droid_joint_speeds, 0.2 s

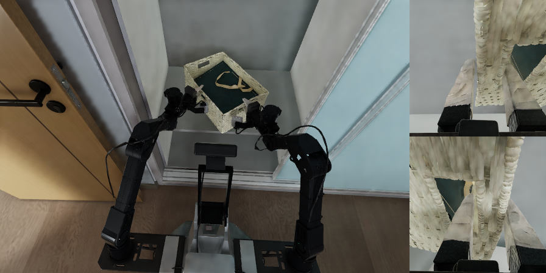R joints 22 108 -71 -48 1 -98, 541 -124 711, 90 41 -16, 14 7 99, 24. L joints -21 127 -105 -35 -13 95, 617 76 707, 82 -56 -7, -6 4 -100, 23. Camera -142 21 1478, 54 2 -84, 5 -100 1

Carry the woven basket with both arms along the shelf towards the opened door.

[-0.09, -0.04, 0.08, -0.04, 0.09, 0.01, 1.00, -0.07, 0.05, -0.08, 0.04, 0.04, 0.02, 1.00]
